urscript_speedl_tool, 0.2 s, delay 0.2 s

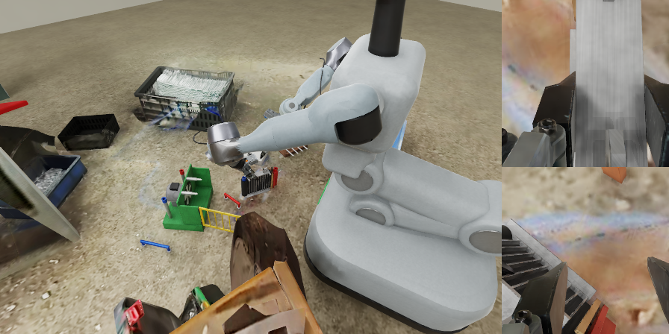R 60 921 996, -37 93 2, 43 15 89, 45. L 24 982 899, 53 82 21, 37 0 -93, 29. Camera 1090, 0 71 70, 100 0 0

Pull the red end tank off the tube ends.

speedl(in_tool([-0.053, -0.003, -0.024, 0.11, 0.10, -0.29]), a=5) # right
rq_move(142) # right
speedl(in_tool([0.000, 0.000, 0.000, 0.00, 0.00, 0.00]), a=5) # left
rq_move(255) # left
